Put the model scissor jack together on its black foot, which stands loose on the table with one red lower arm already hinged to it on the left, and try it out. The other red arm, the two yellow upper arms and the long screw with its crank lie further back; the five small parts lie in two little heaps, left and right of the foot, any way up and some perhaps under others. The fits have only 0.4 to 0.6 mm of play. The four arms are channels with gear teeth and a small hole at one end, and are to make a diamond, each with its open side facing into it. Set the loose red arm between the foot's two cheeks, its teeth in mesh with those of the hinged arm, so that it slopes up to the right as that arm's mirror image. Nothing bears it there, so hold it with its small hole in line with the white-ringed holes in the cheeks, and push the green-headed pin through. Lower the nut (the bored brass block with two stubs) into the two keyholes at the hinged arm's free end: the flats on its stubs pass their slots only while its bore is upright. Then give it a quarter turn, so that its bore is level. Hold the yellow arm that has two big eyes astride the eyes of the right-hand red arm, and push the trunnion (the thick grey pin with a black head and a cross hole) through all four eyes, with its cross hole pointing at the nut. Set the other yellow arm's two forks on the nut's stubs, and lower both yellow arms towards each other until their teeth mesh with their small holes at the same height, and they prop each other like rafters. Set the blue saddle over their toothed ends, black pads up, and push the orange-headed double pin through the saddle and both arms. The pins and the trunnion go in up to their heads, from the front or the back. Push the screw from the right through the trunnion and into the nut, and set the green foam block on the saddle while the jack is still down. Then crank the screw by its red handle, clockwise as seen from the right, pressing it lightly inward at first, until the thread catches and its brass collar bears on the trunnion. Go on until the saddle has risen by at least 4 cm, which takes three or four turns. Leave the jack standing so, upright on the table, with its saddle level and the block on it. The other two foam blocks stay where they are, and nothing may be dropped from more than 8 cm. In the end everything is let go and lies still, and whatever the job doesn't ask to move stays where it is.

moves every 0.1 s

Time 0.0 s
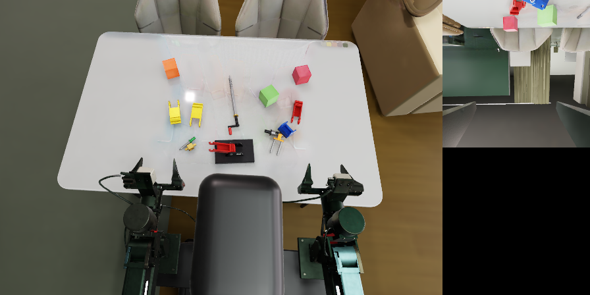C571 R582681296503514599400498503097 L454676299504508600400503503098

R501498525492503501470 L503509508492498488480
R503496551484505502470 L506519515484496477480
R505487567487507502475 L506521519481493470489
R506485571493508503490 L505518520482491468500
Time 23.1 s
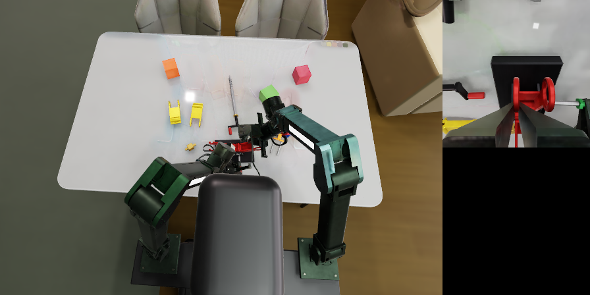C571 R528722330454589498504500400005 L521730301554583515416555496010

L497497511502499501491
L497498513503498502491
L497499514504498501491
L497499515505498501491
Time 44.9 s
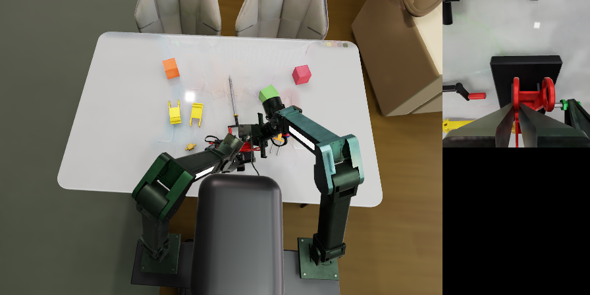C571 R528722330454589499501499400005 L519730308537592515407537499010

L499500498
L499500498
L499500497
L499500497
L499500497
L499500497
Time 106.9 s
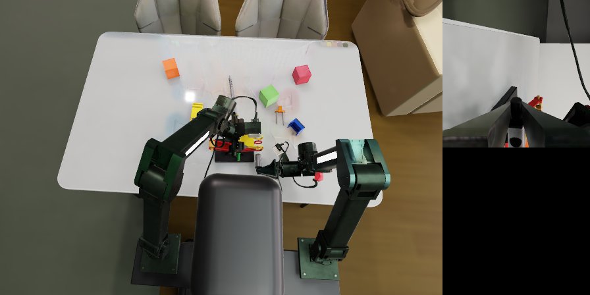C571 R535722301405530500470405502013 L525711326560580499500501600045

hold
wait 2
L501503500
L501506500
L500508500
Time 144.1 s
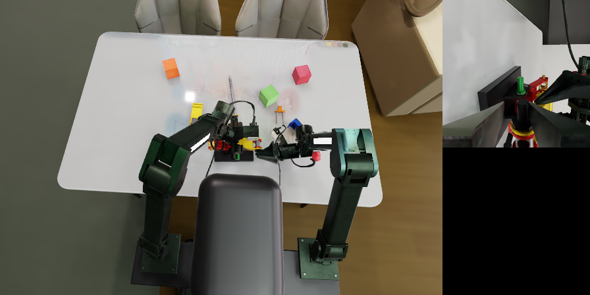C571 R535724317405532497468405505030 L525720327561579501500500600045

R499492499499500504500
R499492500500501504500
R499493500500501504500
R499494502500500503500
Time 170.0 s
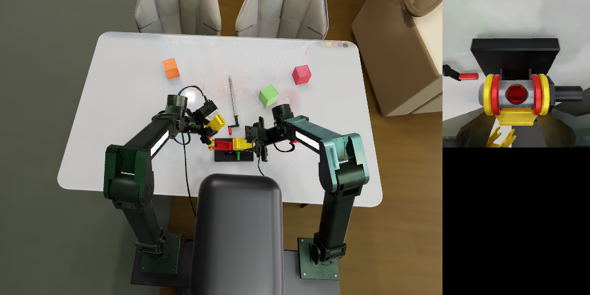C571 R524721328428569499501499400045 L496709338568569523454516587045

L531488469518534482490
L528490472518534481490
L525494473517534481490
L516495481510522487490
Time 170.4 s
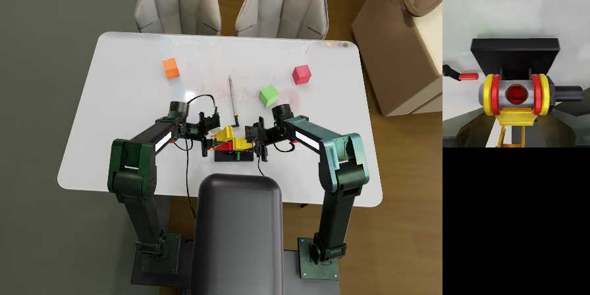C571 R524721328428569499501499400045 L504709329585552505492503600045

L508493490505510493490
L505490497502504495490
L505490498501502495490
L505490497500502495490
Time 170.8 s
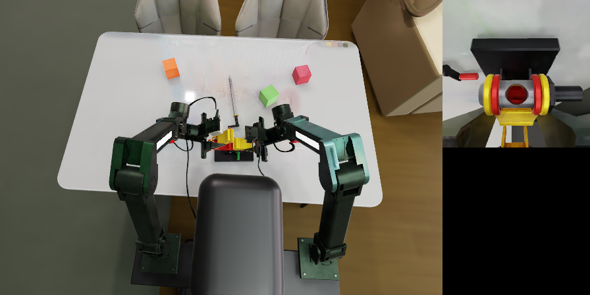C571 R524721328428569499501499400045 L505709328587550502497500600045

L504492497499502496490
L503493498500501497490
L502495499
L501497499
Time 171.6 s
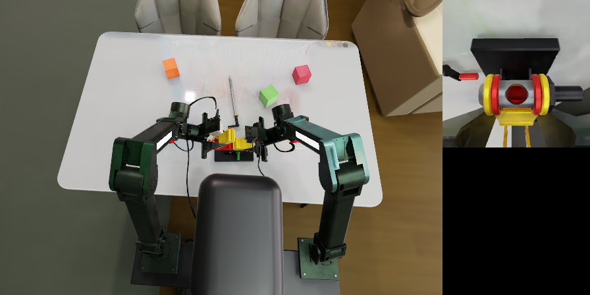C571 R524721328428569499501499400045 L506707327588547501499500600045

L497502500
L495503500499500501490
L494505500
L494506499
L495507499
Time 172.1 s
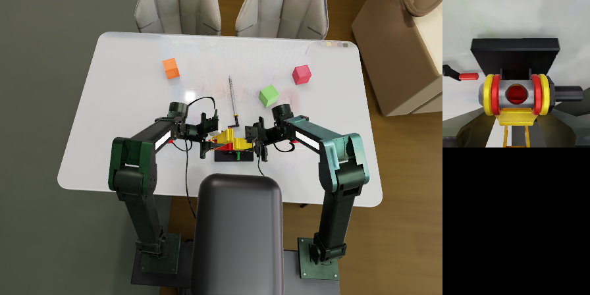C571 R524721328428569499501499400045 L504707327588547501498500600045

L495508500
L495508500
L495508500
L496506500
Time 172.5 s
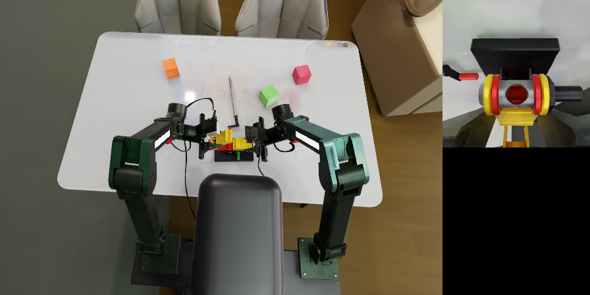C571 R524721328428569499501499400045 L503709327588547502498500600045

L496505500500499501490
L497506500
L497506500
L496507500
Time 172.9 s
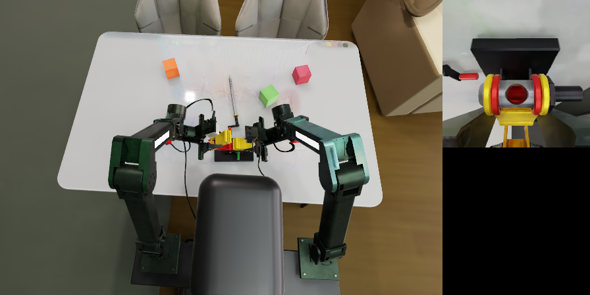C571 R524721328428569499501499400045 L503710327588547502498499600045

L495509499499501501490
L494509499
L494507499499502501490
L495505499
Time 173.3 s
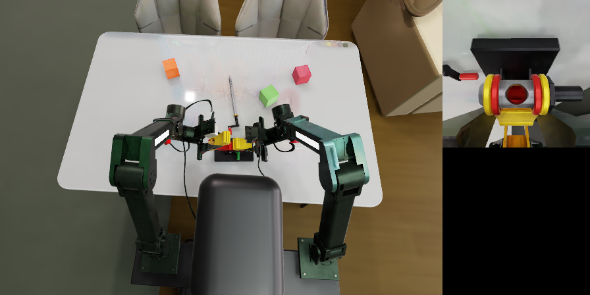C571 R524721328428569499501499400045 L502711327588547501500500600045

L495506500500499501490
L495506500
L495506500
L496505500
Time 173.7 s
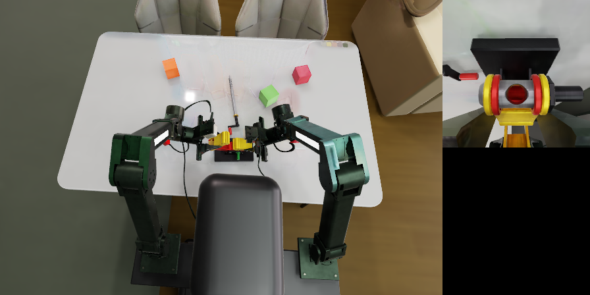C571 R524721328428569499501499400045 L501712327589546501500499600045

L496505500
L496505500
L497504500
L497503500
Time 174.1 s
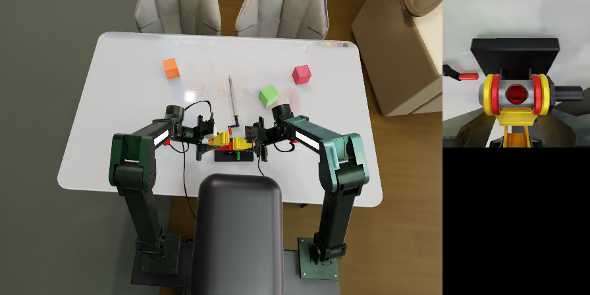C571 R524721328428569499501499400045 L501712327588547501499499600045

L498503500
L498502500
L498502500
L498502500
L498502500
L499502500
hold
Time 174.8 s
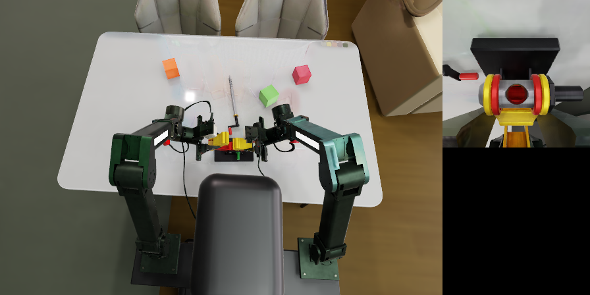C571 R524721328428569499501499400045 L501713327588548501499499600045

hold
hold
R500498500500500506490 L501502500499500505490
R500496500500500512490 L502503500499499510490
R501495500500500515490 L503504500499499514490
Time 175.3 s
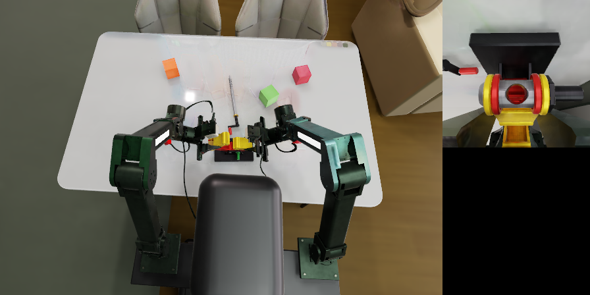C571 R524720328422562499501499400045 L501714327584554501499500600045

R501496500500499515490 L503505500500500515490
R501496500500499514490 L503505500500500514490
R502496500500500514490 L503504500500500514490
R502496500501500514490 L502505500500500514490
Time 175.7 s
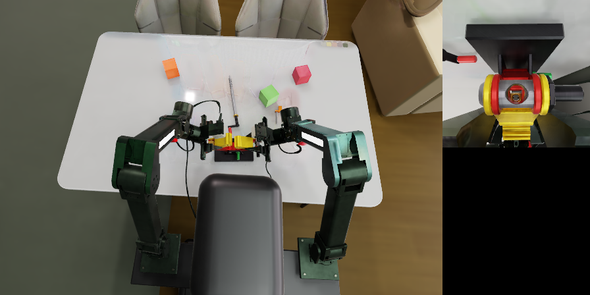C571 R524718328412547498501499400045 L502715327574567501499500600045

R502496500501500515490 L502505500500500514490
R502496500500500515490 L502505500500500514490
R503496500500500515490 L502505500500500515490
R502498500500500509490 L501503500501500510490
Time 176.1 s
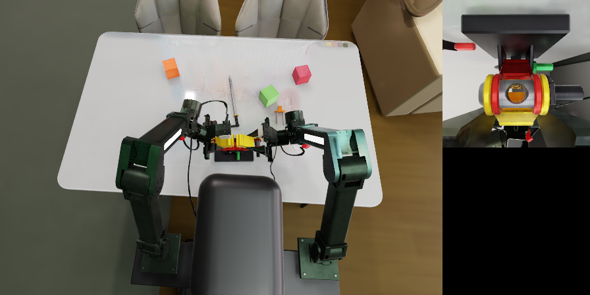C571 R525716328405532498501499400045 L502717327564577500499501600045

R501500500500500504490 L500501500501500505490
hold
R500502499
R500502500
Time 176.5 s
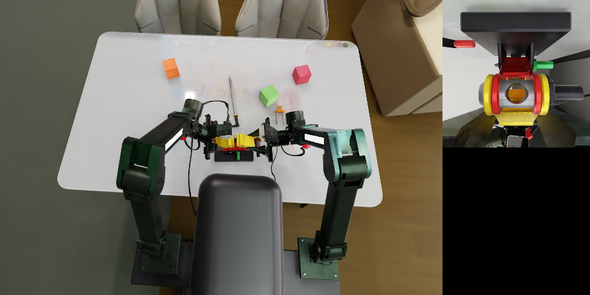C571 R525715328404529498501499400045 L502717327561579501499500600045

R500502500
R500502499
hold
hold
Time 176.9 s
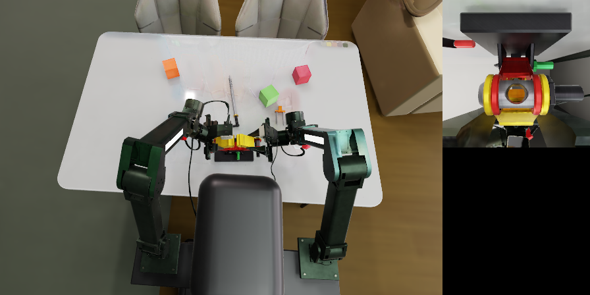C571 R525716328404529498501499400045 L502717327561580501499500600045

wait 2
R500501500500500498490
R500501500500500496490
R499502500500500495490 L500500500500500502490
R499502502501501493490 L500501500500500504490
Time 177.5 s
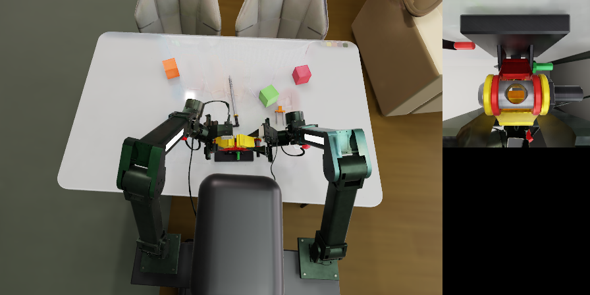C571 R525716328405531499501499400045 L503717327559580501499500600045

R499502502501500493490 L500502500500500505490
R499503501500500492490 L500502500499500505490
R500503501501500492490 L500502500499500506490
R500503501501501492490 L500503500499500506490
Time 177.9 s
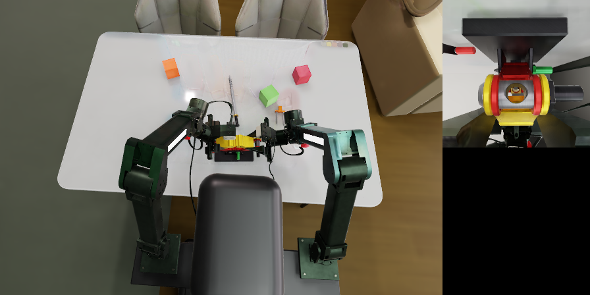C571 R524717328407537498501499400045 L503718327555584501499499600045

R500503502501500492490 L499503500499499506490
R500503501500500492490 L499503500499499506490
R500503501501500492490 L499503500499499506490
R500503501501500493490 L499503500499499506490
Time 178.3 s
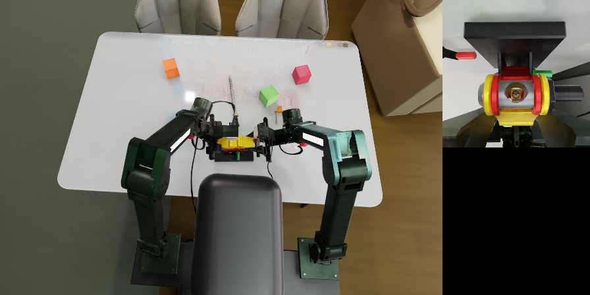C571 R524718328410544498501499400045 L503719327548588501500499600045

R500502502501501495490 L499503500499499504490
R500501501501500497490 L499502500
L498502500
L499501500
L499502500
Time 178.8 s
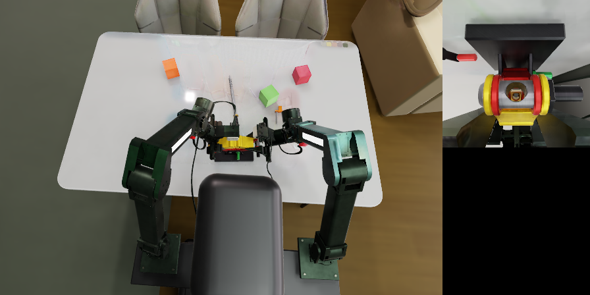C571 R524718328411546498501499400045 L503719327546589501499499600045

L499502500
hold
hold
hold
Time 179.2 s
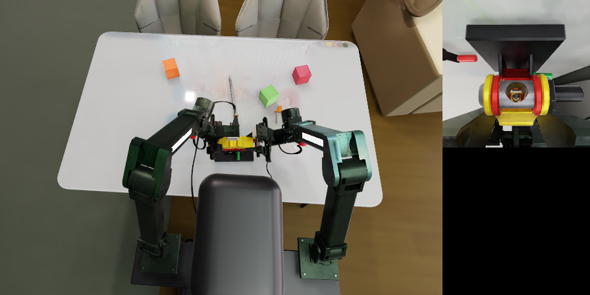C571 R524718328412547498501499400045 L503719327546589501499500600045

R500499501500500500516 L499500500500500500517
R500499501500500500516 L499500500500500500516
R500500500500500500514 L500500500500500500515
R501500500 L508497501501502496500
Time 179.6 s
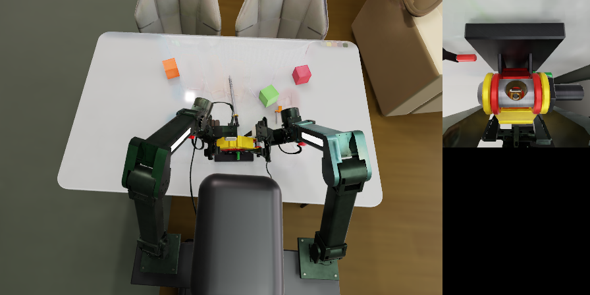C571 R524718328412547498502499400060 L500720327542591500497501600060

L509497501501502496500
L508497501501502496500
L505499500
L503500500
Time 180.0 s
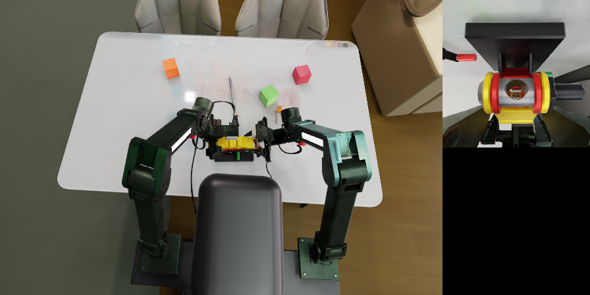C571 R524718328412547498502499400060 L502719327545589501498500600060

hold
hold
hold
R515493501499502499500 L493488499
R530485501498503499500 L486475499
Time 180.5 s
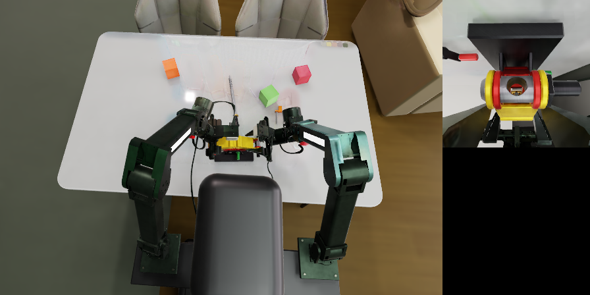C571 R527716328412548499500498400060 L501717327545589500499500600060

R535484505490513496500 L469470499502494502500
R530488508482523494500 L458474497505490504500
R523495511477529491500 L446484495507485507500
R522499514475532491500 L441489496509483509500
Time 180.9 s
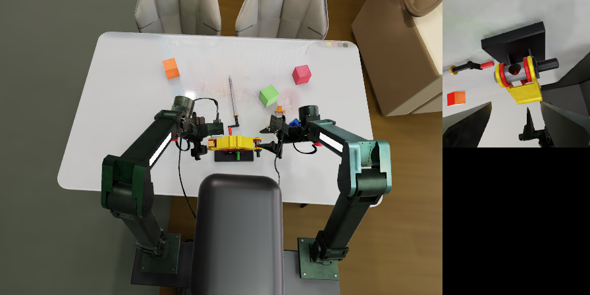C571 R538711331417555511473479406060 L486709325541590511487494599060

R525501516474533491507 L438491499511481510500
R527501517474533491507 L438490500511481510500
R530502518474533490500 L438490499511481509500
R531502518474533490500 L438489499511481509500
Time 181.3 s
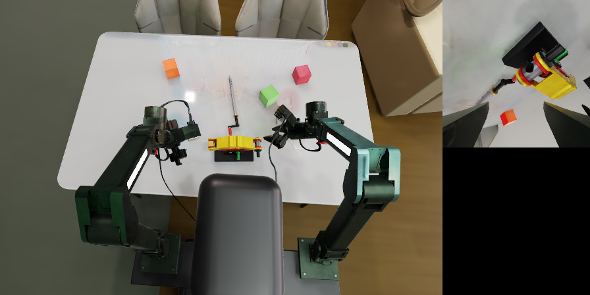C571 R547711336431569522437458434066 L463706323527591531466479592060

R533504518474534490500 L460492500508487506500
R534505517474534490500 L483495502504494504500
R535508517474533490506 L497498502
R535510515474533490506 L498498502
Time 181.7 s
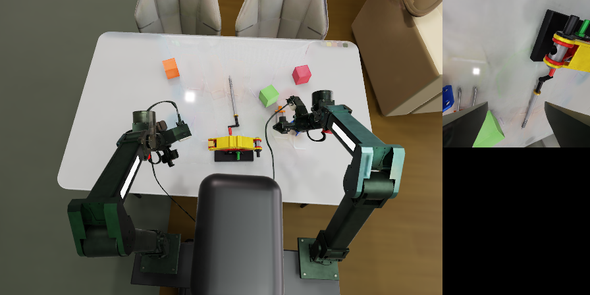C571 R557712342446581523416452473068 L457705323521591536461474588060

R534512514474533490500 L497498502
R533513513474533490500 L497498502
R532515511474533490500 L498498502
R531516509473533490500 L499498502
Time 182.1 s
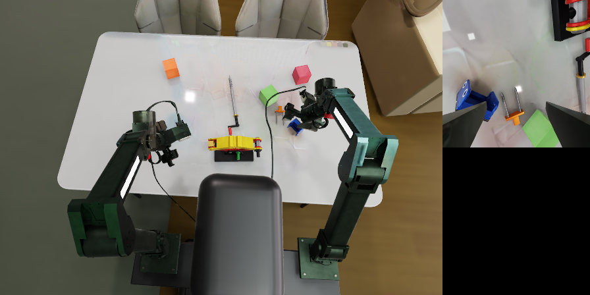C571 R570716349465593511411463528072 L456704323520591536460474588060

R528518507473533489500 L499498501
R526519505473533489500
R524520502473533489500
R523521500472533489500
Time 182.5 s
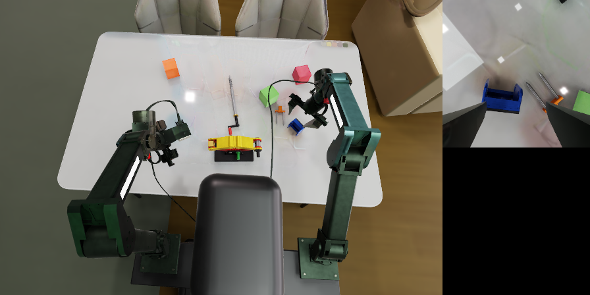C571 R577721354475597495428485568072 L456704324520591537460473588060

R516515495480522492500
R509509488488510495500
R504501493496502496500
R504501499499500496500
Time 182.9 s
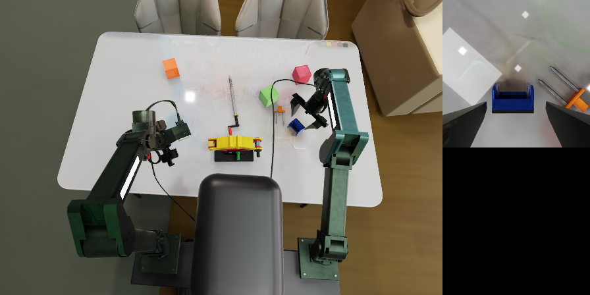C571 R579724352477596485438497578072 L456704324520591537460473588060

R504502499499500496500
R504502499499500497500
R503504498
R502503498
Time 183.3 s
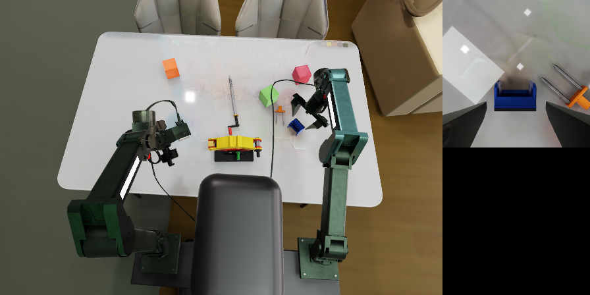C571 R580724352479596484438499579072 L456704324520591537460473588060

hold
hold
R500499502
R500499501
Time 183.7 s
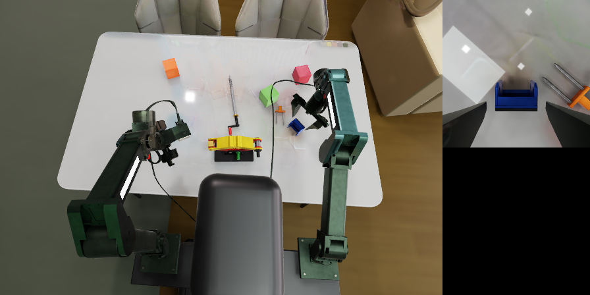C571 R581724352479597484438500578072 L456704324520591537460473588060

hold
hold
R500498501
R500498501
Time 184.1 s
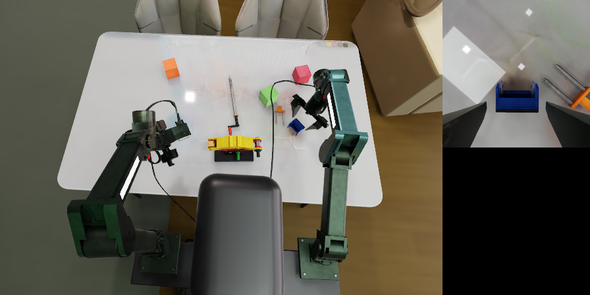C571 R581725352479596483438500578072 L456704324520591537460473588060

R483496488506491503479
R466493474511481507479
R454490473517474510487
R452491476518472512500
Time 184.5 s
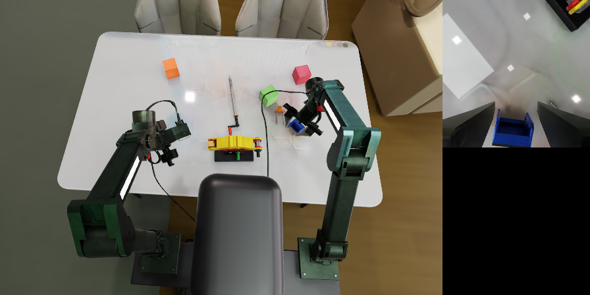C571 R569722341475596489423487563051 L456704324520591537460473588060

R455494472516473511477
R456493471516473511477
R454492471516473511487
R453491470516473512500
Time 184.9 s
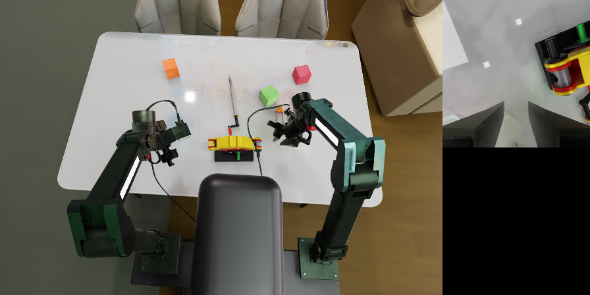C571 R553719327466594495410469531028 L456704324520591537460473588060

R454491470516473512500
R454490469516473512500
R470494483511483508500
R486496496505492505500
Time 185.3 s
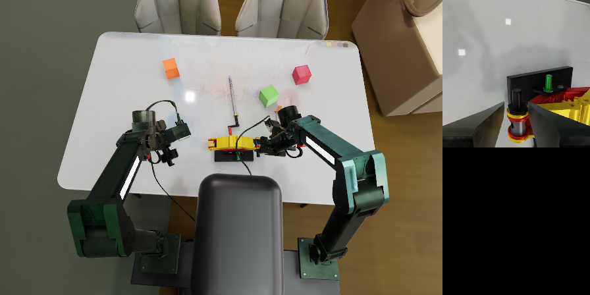C571 R539717318457590498410457502028 L456704324520591537460473588060

R499499503502498502500
hold
hold
hold
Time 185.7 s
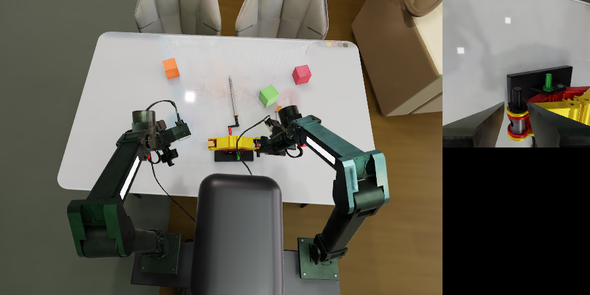C571 R540717318457590498410457500028 L456704324520591537460473588060

hold
hold
hold
hold
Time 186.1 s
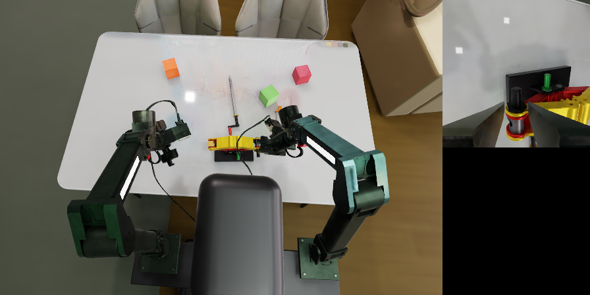C571 R539717318456590498410456500028 L456704324520591537460473588060

R497505501
R495509500
R496507499
R496507498
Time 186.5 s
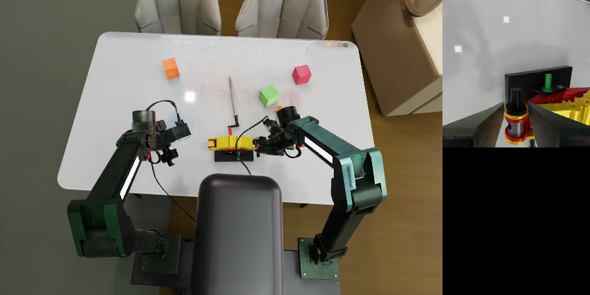C571 R538719319455589499411455499028 L456704324520591537460473588060

R496508498
R496510498
R496509498
R496509498
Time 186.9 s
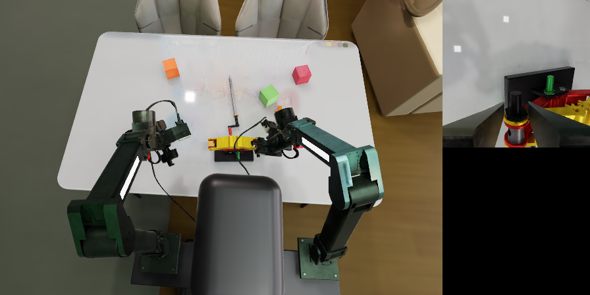C571 R537721319455589499411455499028 L456704324520591537460473588060

R496508498
R497507498
R499504498
R500503498
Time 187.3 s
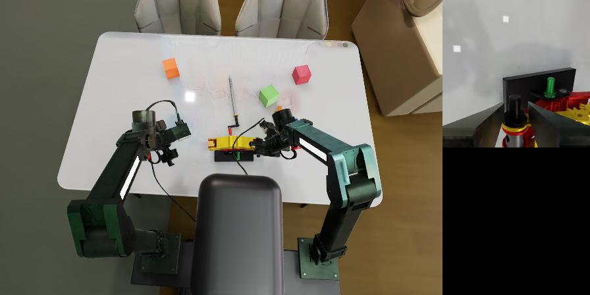C571 R536723319455589499411455498028 L456704324520591537460473588060

R500502498
R500502498
R501502498
R501502497
R500502498
hold
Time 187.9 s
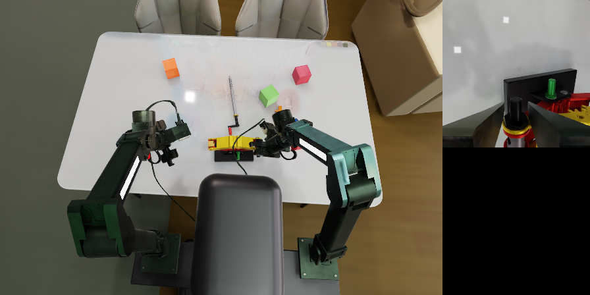C571 R536723318455589498411455499028 L456704324520591537460473588060

hold
hold
R501500500500500500472
R500500500500500500472
